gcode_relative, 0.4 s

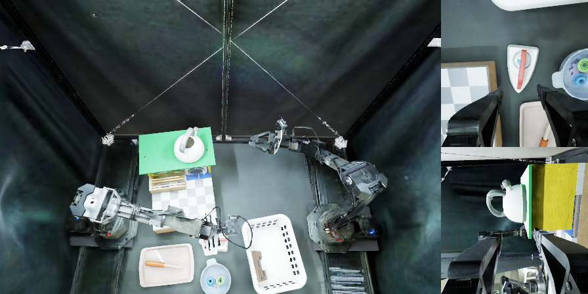R 307 -116 244, 13 99 1, 0 1 -100, 36. L -58 31 186, 7 -27 -96, -99 -14 -3, 40. Camera -218 11 1244, 44 0 -90, 2 -100 0

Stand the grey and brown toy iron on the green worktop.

T2 G91 G1 X-3.6 Y-1.1 Z-34.1 A1.7 B1.0 C-4.4 S39.3
